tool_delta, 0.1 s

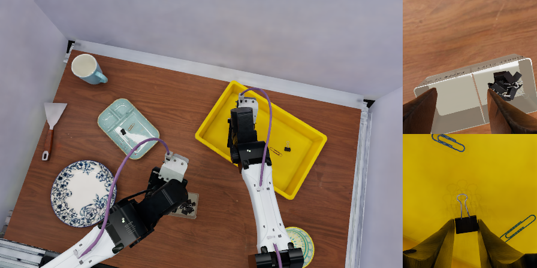R 117 832 168, 5 87 49, 100 -1 -9, 20. L -95 762 0, 22 85 48, 92 -1 -40, 45. Camera 882, 0 98 21, 100 0 0

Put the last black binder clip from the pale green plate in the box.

R502454401516508480480 L515430528483491534501
